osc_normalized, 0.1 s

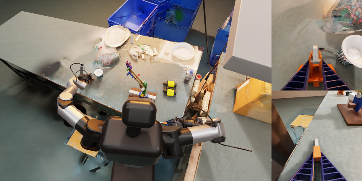R 210 -259 8, 9 93 -36, 100 -10 0, 16. L 599 486 62, 76 10 -64, 13 -99 0, 28. Camera -172 -22 1221, 49 3 -87, 8 -100 1

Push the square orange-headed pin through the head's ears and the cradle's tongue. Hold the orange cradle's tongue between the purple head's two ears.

[0.000, 0.003, 0.062, 0.000, 0.000, 0.000, 1.00, -0.002, -0.002, 0.057, -0.002, 0.003, 0.001, 1.00]
